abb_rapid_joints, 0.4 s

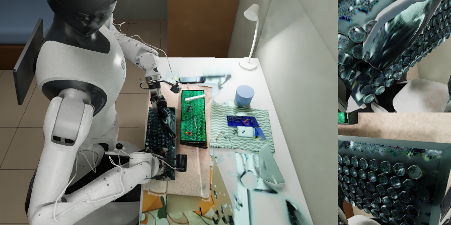R joints -105 -36 77 -128 -10 29 40, 287 -166 80, 38 49 -79, -1 -85 -53, 120. L joints 99 -42 -70 -126 12 13 -52, 250 110 107, 18 -67 -72, -21 -75 63, 120. Camera 290 -731 1116, 1 64 -77, 100 0 1
T_ROB_R: MoveAbsJ [-105.3,-35.7,77.0,-128.4,-10.4,29.0,40.4], vmax, fine, tool0;
T_ROB_R: g_MoveTo 120.2;
T_ROB_L: MoveAbsJ [98.7,-41.9,-69.9,-125.9,12.2,13.3,-51.7], vmax, fine, tool0;
T_ROB_L: g_MoveTo 120.2;

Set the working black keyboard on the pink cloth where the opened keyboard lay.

T_ROB_R: MoveAbsJ [-88.4,-54.4,53.0,-127.9,-27.7,44.0,44.6], vmax, fine, tool0;
T_ROB_L: MoveAbsJ [116.9,-31.1,-93.0,-119.0,-0.7,-6.6,-52.1], vmax, fine, tool0;
